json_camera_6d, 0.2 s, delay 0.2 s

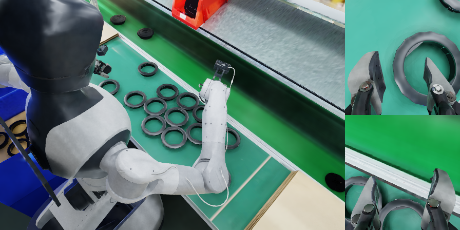R 213 -137 1106, 21 -21 95, 91 40 -12, 47. L -353 -227 1255, 77 48 41, -5 70 -72, 47. Camera 938, 0 -61 -80
{"right": {"position": [0.213, -0.137, 1.106], "rotation": [0.357, -0.891, -0.280, 0.909, 0.401, -0.115], "gripper": 0.047}, "left": {"position": [-0.353, -0.227, 1.255], "rotation": [0.631, -0.534, -0.563, -0.050, 0.696, -0.717], "gripper": 0.047}}

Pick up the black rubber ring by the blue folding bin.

{"right": {"position": [0.208, -0.146, 1.130], "rotation": [0.358, -0.893, -0.272, 0.910, 0.399, -0.112], "gripper": 0.046}, "left": {"position": [-0.359, -0.223, 1.259], "rotation": [0.652, -0.527, -0.544, -0.048, 0.688, -0.724], "gripper": 0.046}}
